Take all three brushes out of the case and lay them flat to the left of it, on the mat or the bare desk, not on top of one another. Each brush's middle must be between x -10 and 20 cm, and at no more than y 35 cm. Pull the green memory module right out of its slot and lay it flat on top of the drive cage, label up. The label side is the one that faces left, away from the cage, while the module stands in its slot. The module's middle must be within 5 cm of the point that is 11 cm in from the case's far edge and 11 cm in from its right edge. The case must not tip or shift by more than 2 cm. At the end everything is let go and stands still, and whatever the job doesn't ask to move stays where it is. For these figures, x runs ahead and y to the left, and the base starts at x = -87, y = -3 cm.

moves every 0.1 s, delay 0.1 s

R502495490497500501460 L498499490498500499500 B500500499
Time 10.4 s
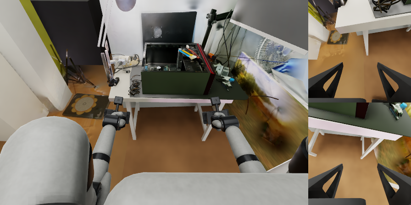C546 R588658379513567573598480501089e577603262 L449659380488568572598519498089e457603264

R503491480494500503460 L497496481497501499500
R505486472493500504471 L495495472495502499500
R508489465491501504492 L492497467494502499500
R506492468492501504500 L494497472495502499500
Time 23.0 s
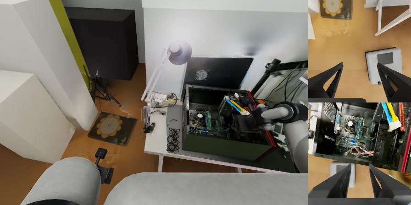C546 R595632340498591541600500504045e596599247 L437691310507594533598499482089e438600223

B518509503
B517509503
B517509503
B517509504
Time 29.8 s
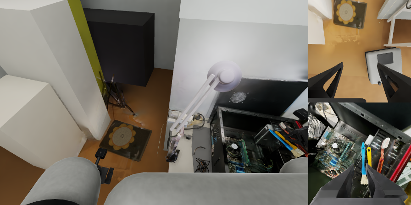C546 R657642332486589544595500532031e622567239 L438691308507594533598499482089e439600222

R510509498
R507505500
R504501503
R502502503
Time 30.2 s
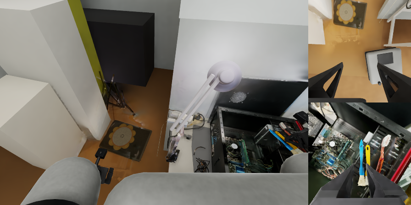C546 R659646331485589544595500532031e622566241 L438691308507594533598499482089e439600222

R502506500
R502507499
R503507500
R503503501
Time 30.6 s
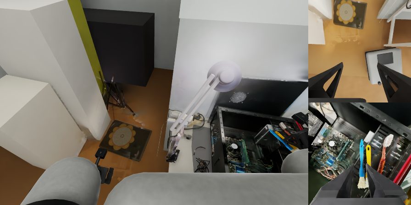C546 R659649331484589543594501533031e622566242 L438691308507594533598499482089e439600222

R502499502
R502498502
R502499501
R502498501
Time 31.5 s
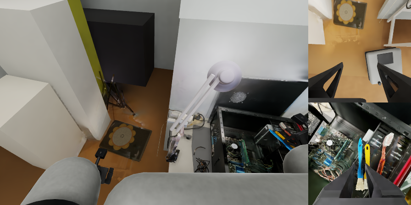C546 R660651331485589543594500533023e622567244 L438691308507594533598499482089e439600222

R500500507
R500502504
R498507501
R497507499
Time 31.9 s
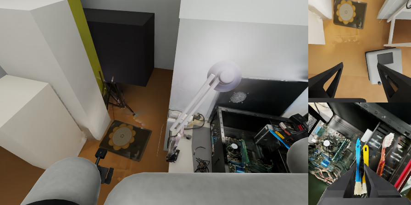C546 R661653333486589544594499533020e621568247 L438691308507594533598499482089e439600222

R498504500
R499504500
R499502501
hold
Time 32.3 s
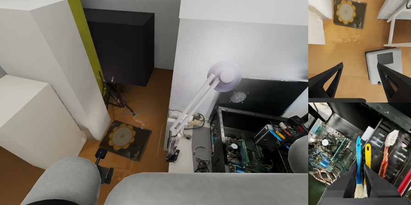C546 R661655333486589544594499533020e620569247 L438691308507594533598499482089e439600222

R498500500500500501480
R498500500500500501480
R498500499500499501488
R499500500500500501488
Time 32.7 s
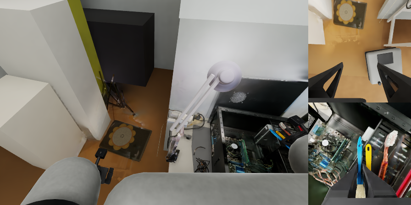C546 R661655333486589544594499533013e620569248 L438691308507594533598499482089e439600222

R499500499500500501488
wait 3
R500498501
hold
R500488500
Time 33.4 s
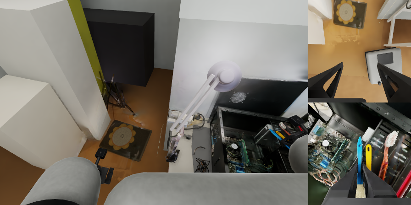C546 R661655333485588544594499533013e621568247 L438691308507594533598499482089e439600222

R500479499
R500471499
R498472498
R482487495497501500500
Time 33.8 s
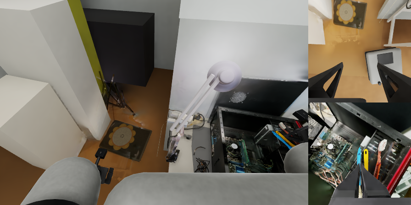C546 R660644335484587546594499534001e622566244 L438691308507594533598499482089e439600222

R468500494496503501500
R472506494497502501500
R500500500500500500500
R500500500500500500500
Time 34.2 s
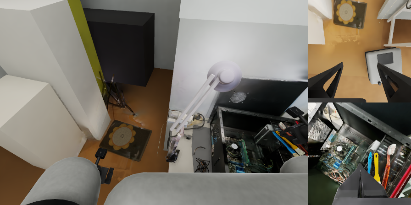C546 R651643334483588544595502532000e622566240 L438691308507594533598499482089e439600222

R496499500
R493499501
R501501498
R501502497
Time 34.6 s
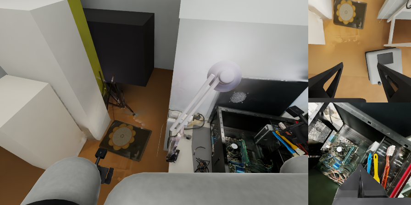C546 R650642335483588545594502534000e622566240 L438691308507594533598499482089e439600222

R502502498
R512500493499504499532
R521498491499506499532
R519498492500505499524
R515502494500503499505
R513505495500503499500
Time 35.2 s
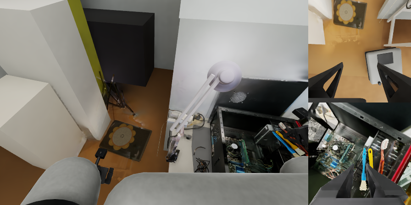C546 R656642333487588545596501528031e622567239 L438691308507594533598499482089e439600222

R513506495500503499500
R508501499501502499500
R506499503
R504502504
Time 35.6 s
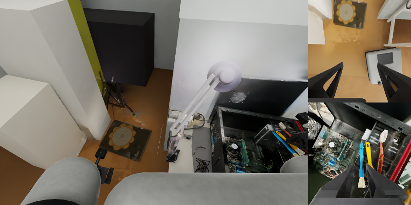C546 R659646329488589544597502524031e621567239 L438691308507594533598499482089e439600222

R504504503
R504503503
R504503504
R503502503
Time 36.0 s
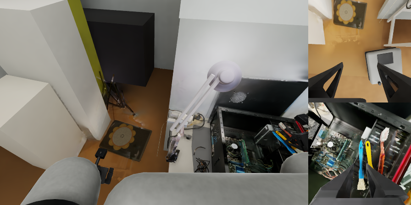C546 R660648329487589544597502524031e621568240 L438691308507594533598499482089e439600222

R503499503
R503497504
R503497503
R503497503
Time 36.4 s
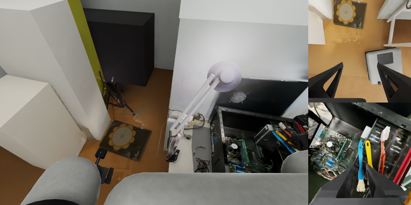C546 R660649329488589544597502524031e621568241 L438691308507594533598499482089e439600222

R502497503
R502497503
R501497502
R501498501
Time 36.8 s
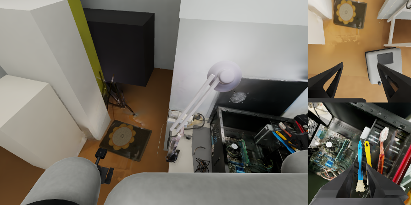C546 R660649330488589544597501524031e621568241 L438691308507594533598499482089e439600222

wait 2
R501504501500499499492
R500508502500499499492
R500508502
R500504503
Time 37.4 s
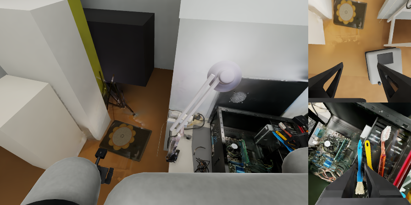C546 R660652330489589544597500525023e621568242 L438691308507594533598499482089e439600222

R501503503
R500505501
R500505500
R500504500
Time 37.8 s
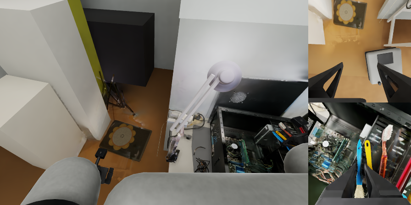C546 R661654330489589544597500525023e621569244 L438691308507594533598499482089e439600222

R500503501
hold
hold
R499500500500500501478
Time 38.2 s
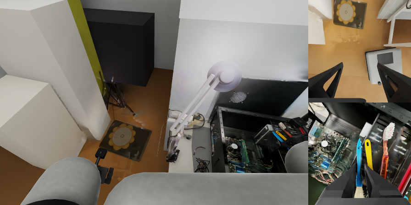C546 R661655330489589545597499525023e621570244 L438691308507594533598499482089e439600222

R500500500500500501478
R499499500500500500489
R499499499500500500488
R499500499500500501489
